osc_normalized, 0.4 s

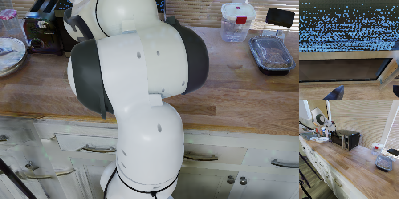R 659 173 262, 58 -2 -82, -3 -100 0, 83. Camera -274 -27 833, 69 4 -72, 6 -100 0

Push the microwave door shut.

done
